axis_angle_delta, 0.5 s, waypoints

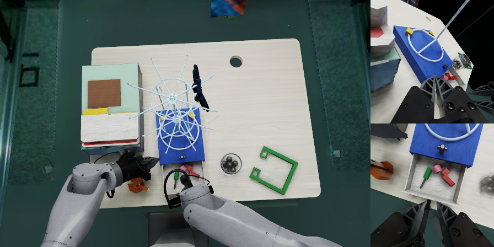R 178 -48 67, 17 9 -98, 29 -96 -4, 23. L 288 48 68, 31 -75 -58, -51 -65 56, 0. Camera 149 -38 1163, 23 -1 -97, -5 -100 0

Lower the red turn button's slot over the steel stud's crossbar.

right position: 3.5 -2.6 0.5; rotation: 0.15 -0.25 0.96 28.4; gripper: 2.3
left position: -0.5 1.4 1.5; rotation: 0.52 -0.17 0.84 0.2
